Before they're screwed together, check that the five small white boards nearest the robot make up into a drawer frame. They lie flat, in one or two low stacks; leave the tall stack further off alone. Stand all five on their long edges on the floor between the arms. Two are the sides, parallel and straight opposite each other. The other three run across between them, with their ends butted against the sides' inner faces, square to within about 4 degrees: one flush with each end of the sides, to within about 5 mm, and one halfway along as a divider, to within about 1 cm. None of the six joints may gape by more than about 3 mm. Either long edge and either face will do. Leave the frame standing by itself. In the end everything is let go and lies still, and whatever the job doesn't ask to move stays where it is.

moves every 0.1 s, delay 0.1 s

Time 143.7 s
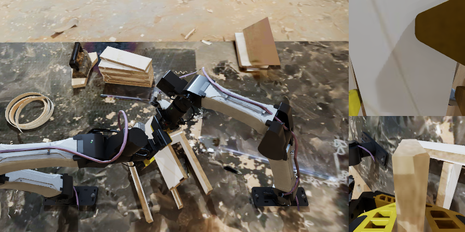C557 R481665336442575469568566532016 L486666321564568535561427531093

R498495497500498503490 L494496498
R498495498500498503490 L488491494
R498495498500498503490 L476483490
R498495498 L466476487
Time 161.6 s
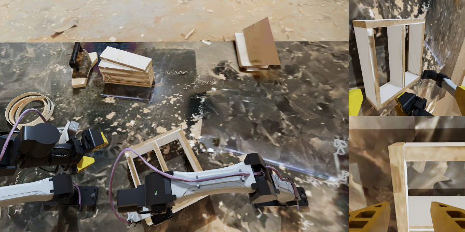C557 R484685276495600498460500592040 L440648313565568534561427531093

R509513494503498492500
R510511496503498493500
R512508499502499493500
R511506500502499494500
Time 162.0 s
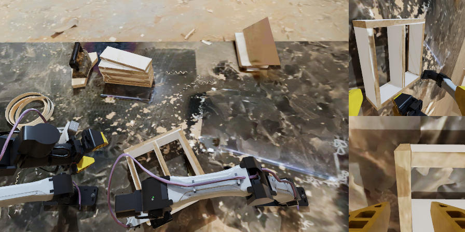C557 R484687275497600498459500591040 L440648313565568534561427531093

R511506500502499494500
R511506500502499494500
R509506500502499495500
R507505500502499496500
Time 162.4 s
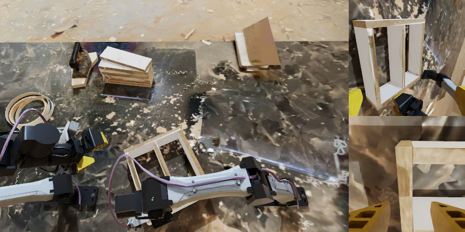C557 R485687275500600499458501591040 L440648313565568534561427531093

R504503500
R503502500
hold
hold
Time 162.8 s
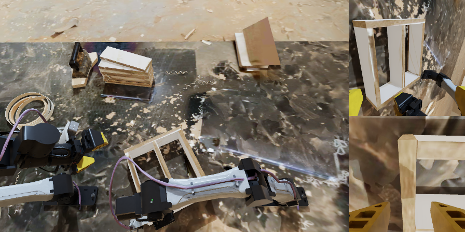C557 R486688275502600500458501591040 L440648313565568534561427531093

hold
R500503500
R500505500
R500510499
R498514499
R497517498
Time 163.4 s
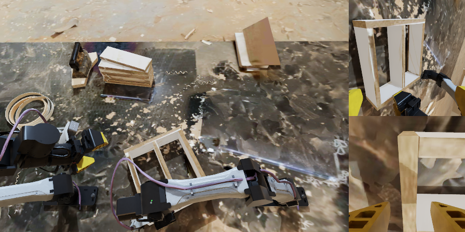C557 R488691275504600501458501591040 L440648313565568534561427531093

R495516498499500503500
R493515498499500504500
R492513498499500504500
R492509498499500504500
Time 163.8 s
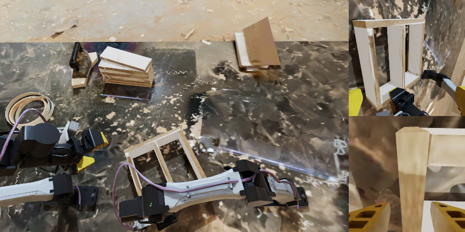C557 R489697275506600501458502591040 L440648313565568534561427531093

R493506498499500504500
R495504498499500503500
R496502498
R496499498
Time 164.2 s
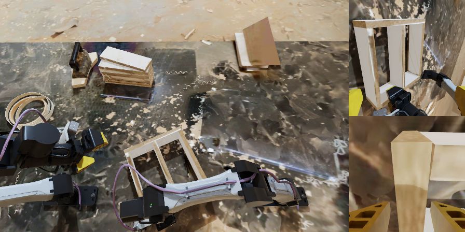C557 R488700275505600501458501591040 L440648313565568534561427531093

R496499499
R497499499
R498499499
R498498499500500502460
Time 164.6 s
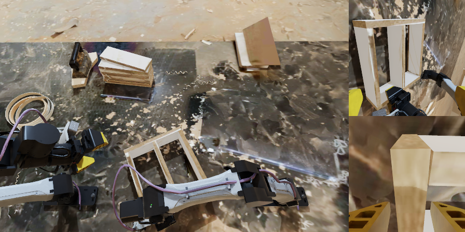C557 R487700274504600501458501591040 L440648313565568534561427531093

R499498499500500501460
R499497500500500501483
R499497500500501501484
R499497500500501501484
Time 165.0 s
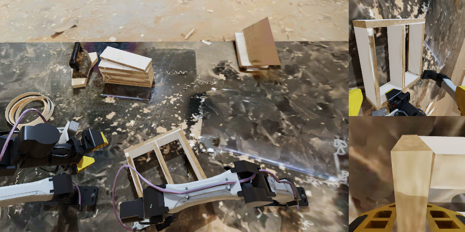C557 R487700274503600501458501591016 L440648313565568534561427531093

R499497500500501501484
R499497500
R499497500
R500496500
R500496500
R501495500
R502494501
R501494501
R501494501
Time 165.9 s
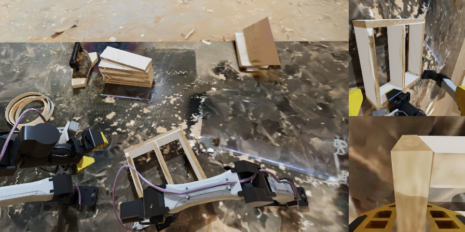C557 R487700274503600501458500591016 L440648313565568534561427531093

R501494502
R500494502
R500494504
R499494506500501501490
R498494508
R497494509
R497494509500502501490
R496494510
R496494510
R496494510
R496495508
R496496507
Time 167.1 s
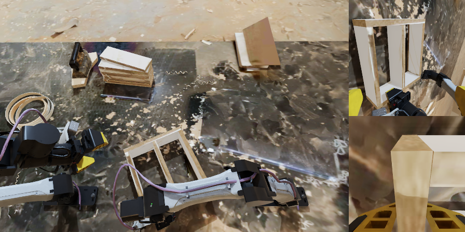C557 R487700275503600500459501591016 L440648313565568534561427531093

R497497507
R499500505
R500501503
R500500503
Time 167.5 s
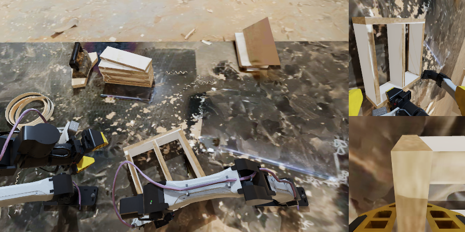C557 R486700276502600500461501592017 L440648313565568534561427531093

R500501503
R500500503
R500500503
R500500503
R500500503
R500500503
R500500502
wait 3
R500500501501499500524
R500500501501499500524
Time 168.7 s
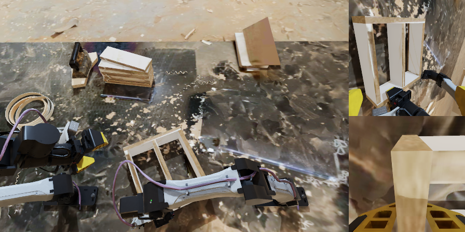C557 R486700277502600500461501592018 L440648313565568534561427531093

R500501501501500500520
R501502497
R501502494
R501502494
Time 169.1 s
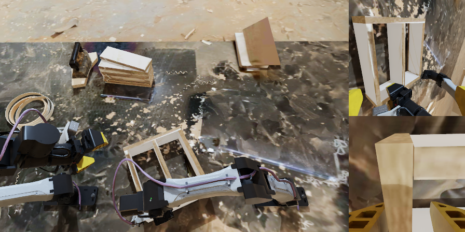C557 R486699278502600502461499592039 L440648313565568534561427531093

R501495495
R501489497
R502473499499501500500
R502460501499501501500
R508447511497505506500
R514440520496508510500
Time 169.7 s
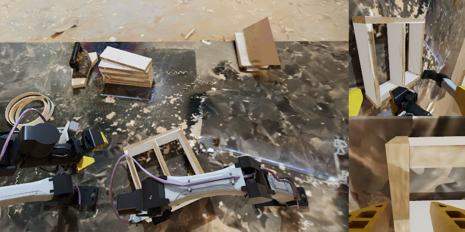C557 R485691278499600502461498592039 L440648313565568534561427531093

R521436531495511513540
R520436538495513515540
R520445541494513515536
R518454541494512514516
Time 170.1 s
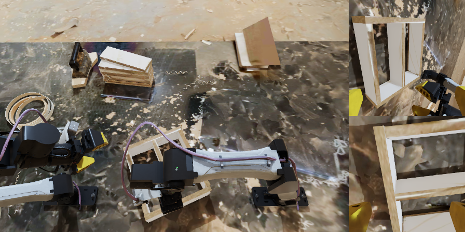C557 R490669289483599500471495596082 L440648313565568534561427531093

R519458542493511513509
R516457542493509514500
R516457540493508515500
R515457538493507515500
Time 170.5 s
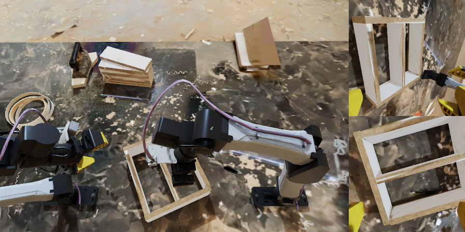C557 R497653306468595500487496599093 L440648313565568534561427531093

R510464526494504513500
R504471517496502511500
R499485504496499507500
R496493497497497504500
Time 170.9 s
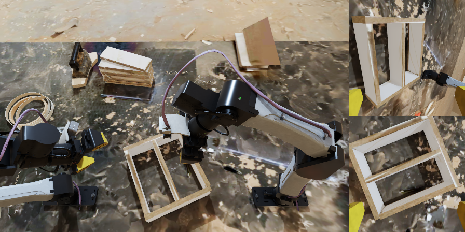C557 R502642318457590500496498600093 L440648313565568534561427531093

R495497495497497503500
R495497496498497503500
R494497497498498503500
R494497497498498503500
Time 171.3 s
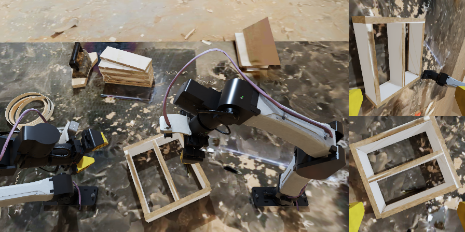C557 R502641317457590498495500600093 L440648313565568534561427531093

R494497498499499503500
R495499499
R496500500
R497500501
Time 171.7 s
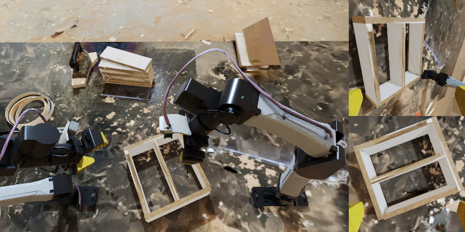C557 R501641316455589497494501600093 L440648313565568534561427531093

R498501500
hold
hold
R501502500
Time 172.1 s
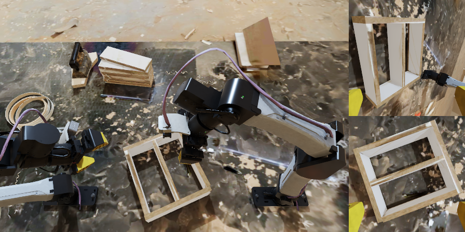C557 R501640316454589497494500600093 L440648313565568534561427531094

R501502501
R501502501
hold
hold
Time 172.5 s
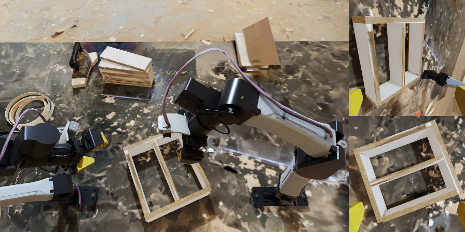C557 R501641316454589497494500600093 L440648313565568534561427531094

hold
hold
hold
hold
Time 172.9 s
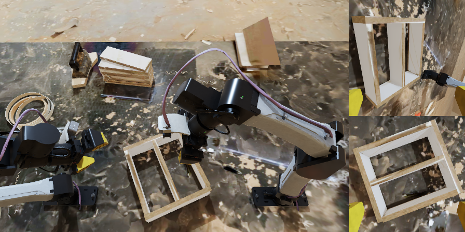C557 R501641316454589497494500600093 L440648313565568534561427531094

hold
hold
hold
hold
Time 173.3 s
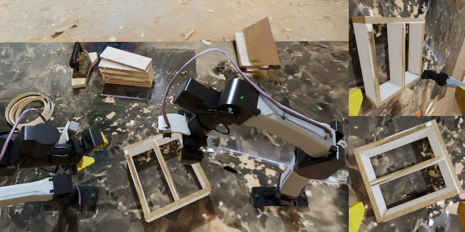C557 R501641316454589497494500600093 L440648313565568534561427531094

done
